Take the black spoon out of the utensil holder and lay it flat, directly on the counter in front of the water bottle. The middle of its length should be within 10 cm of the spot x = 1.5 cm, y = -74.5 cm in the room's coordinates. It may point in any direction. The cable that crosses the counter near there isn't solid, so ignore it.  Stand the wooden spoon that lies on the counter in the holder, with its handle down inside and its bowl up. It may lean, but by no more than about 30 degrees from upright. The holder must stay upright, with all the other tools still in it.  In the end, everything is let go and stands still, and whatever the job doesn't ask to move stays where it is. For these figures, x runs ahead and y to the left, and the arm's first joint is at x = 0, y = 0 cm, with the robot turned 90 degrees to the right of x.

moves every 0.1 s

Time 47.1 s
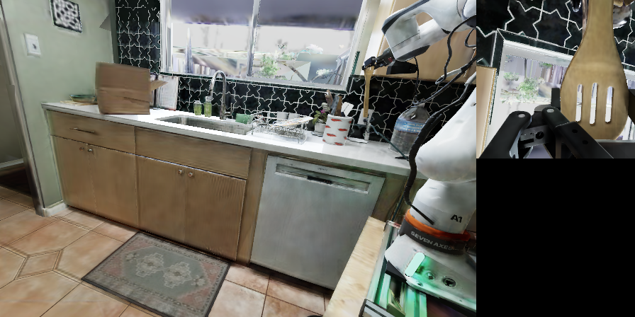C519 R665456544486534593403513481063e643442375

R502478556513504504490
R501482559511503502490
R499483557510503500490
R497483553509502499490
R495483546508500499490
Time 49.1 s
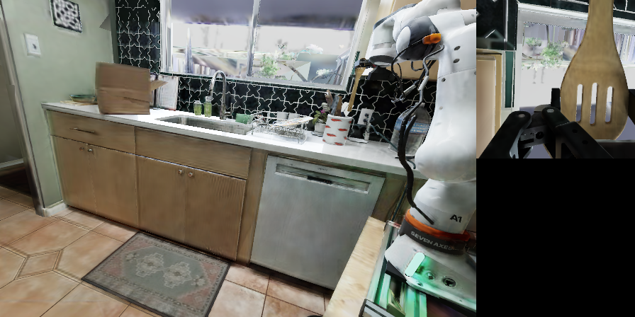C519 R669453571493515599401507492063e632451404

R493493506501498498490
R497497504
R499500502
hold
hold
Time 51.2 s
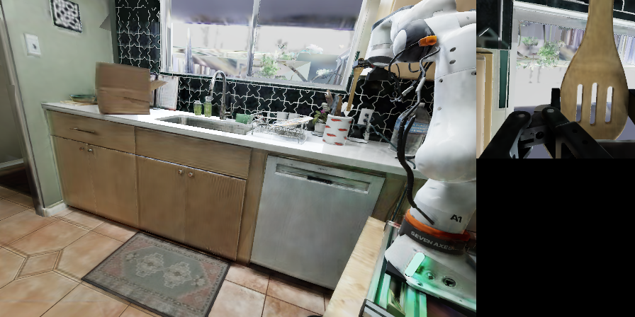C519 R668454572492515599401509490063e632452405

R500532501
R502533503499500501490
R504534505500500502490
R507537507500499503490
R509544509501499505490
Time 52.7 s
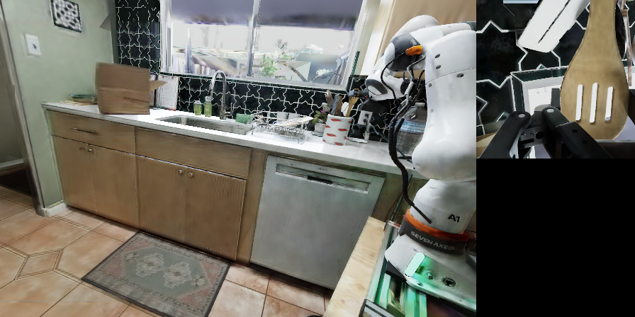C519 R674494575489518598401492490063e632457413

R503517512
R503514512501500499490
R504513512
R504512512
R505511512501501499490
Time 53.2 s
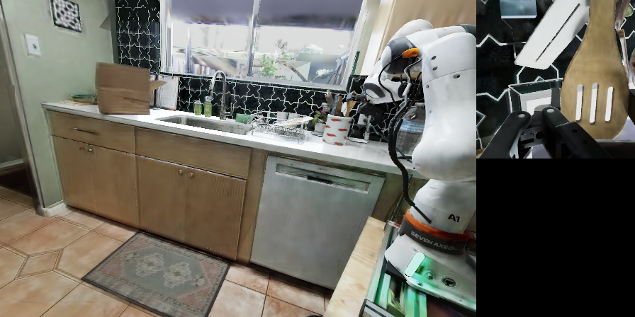C519 R673499576488520597401492490063e631459415

R505511512
R506511512
R506510513501501499490
R506509513
R506505512
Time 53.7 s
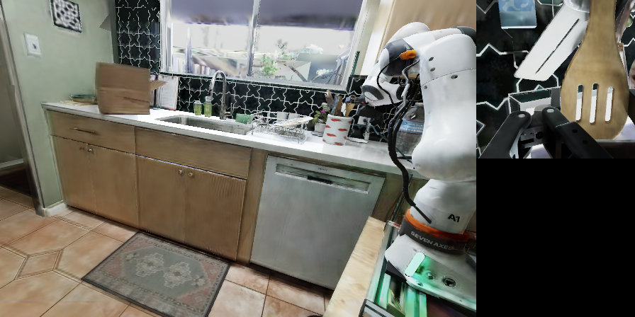C519 R672503576488522597401492490063e631460416

R507503511
R507501511
R507501511
R507501511
R507501511
R507501510
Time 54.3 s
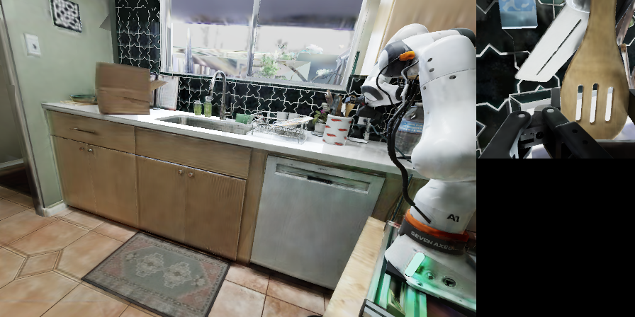C519 R673503578488521597401492490063e631461417

R505501507
R503501504
R500501502
R498501500
R498501498
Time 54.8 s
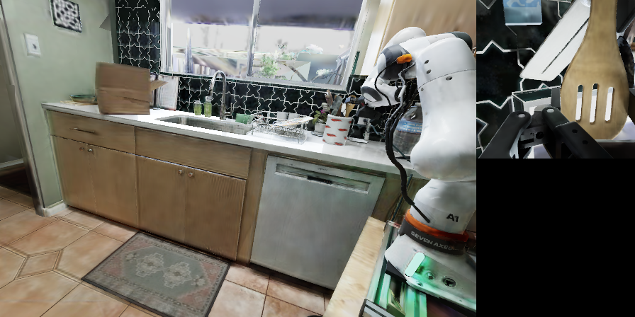C519 R674503580489520597401493490063e632462419

R499501498
R499501498
R499501498
R499501498
R499501498
R499501498
R499501498
R499501498
R499501498
R499501498
R499501498
R499501498
R499501498
R499501498500500501514
R499501498500500501514
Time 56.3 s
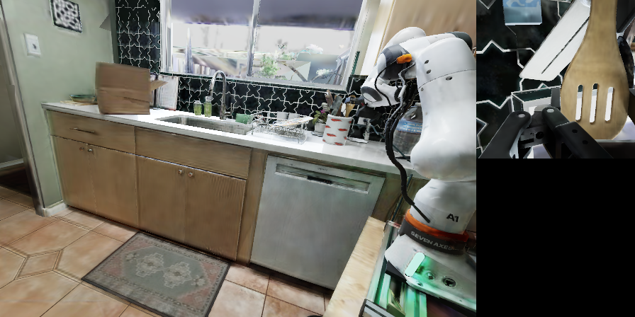C519 R674503580489520597401493490063e632462419

R499501498500500501514
R499500498500500500508
R500495499
R501492500
R502493500
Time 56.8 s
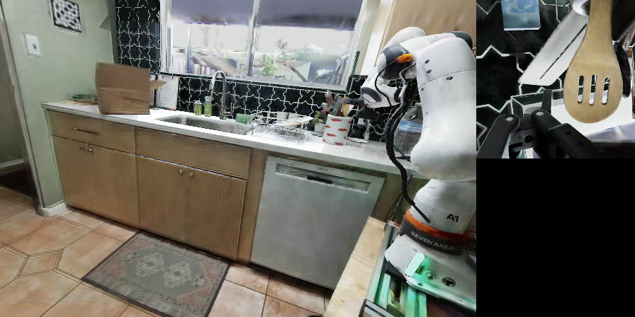C519 R673505579489520597401492490076e632462419

R502495500
R502498500
hold
R502502501
R503497491
R504492481
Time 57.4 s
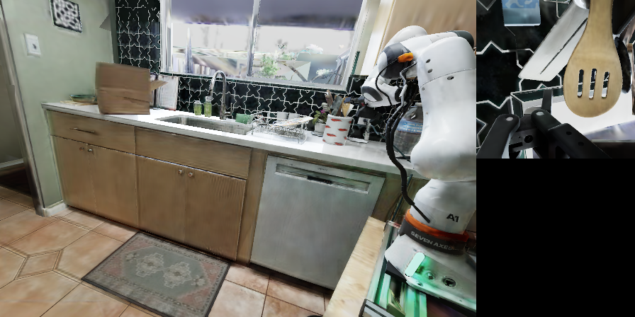C519 R673503579489520597401493490076e632462418

R505480465
R505470450
R503459442
R501455439
R498460447
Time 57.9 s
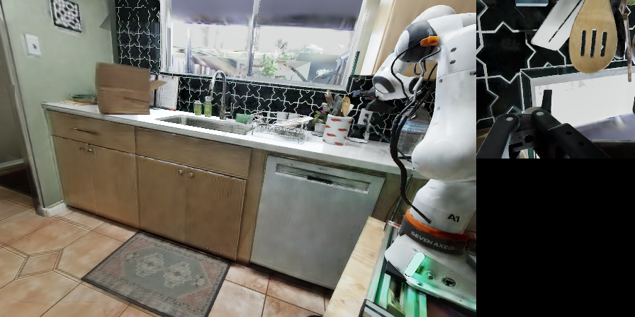C519 R677493566491518598401493492076e635452405

R496469456
R495484471
R495496483497498501500
R496504493497499501500
R497506498497499500500
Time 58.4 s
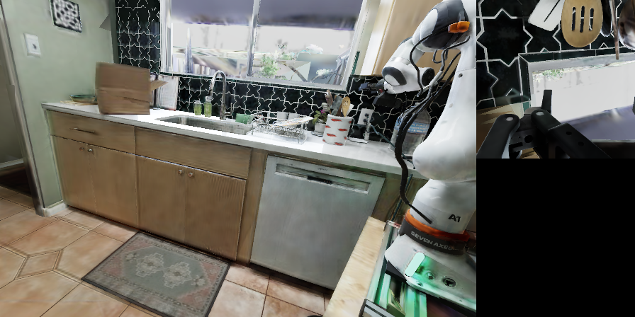C519 R677484555489517598401493490076e638446393

R498504500
R498502501
hold
hold
R502499501
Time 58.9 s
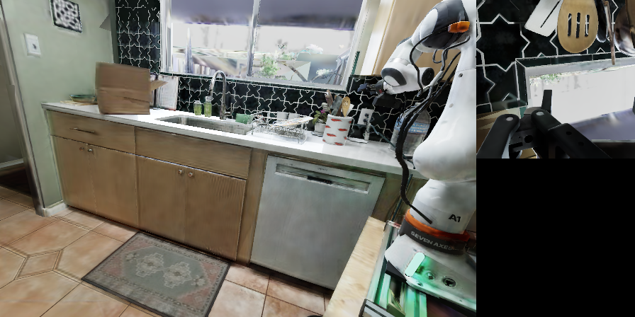C519 R676485555488519597401493489076e638446393

R502499501
R502499501
R501498501
R501498501
R500498502
R500499501
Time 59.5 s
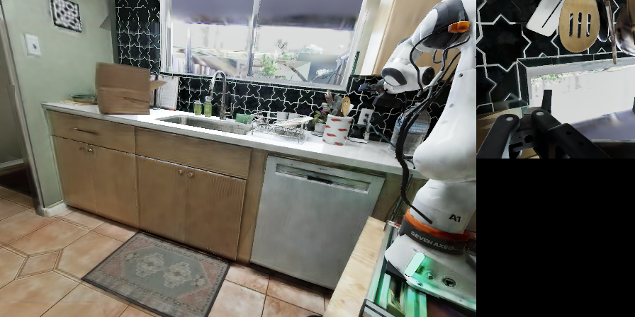C519 R676485555489520597401493490076e638446393

hold
hold
hold
hold
hold
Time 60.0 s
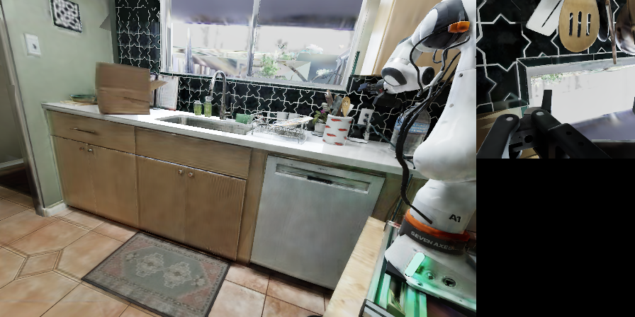C519 R676485555489520597401493490076e638446393

hold
hold
hold
hold
hold
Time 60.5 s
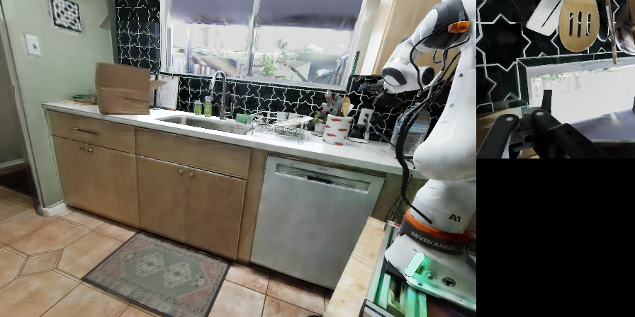C519 R676485555489520597401493490076e638446393

hold
hold
hold
hold
hold
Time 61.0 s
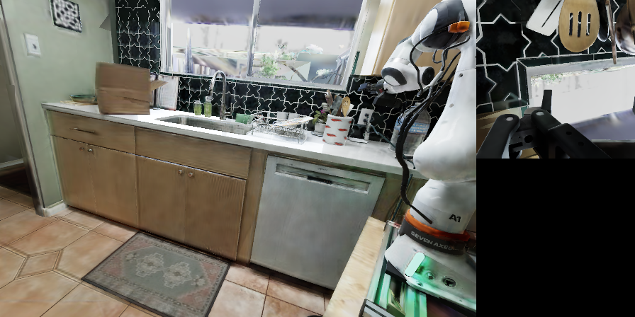C519 R676485555489520597401493490076e638446393

done
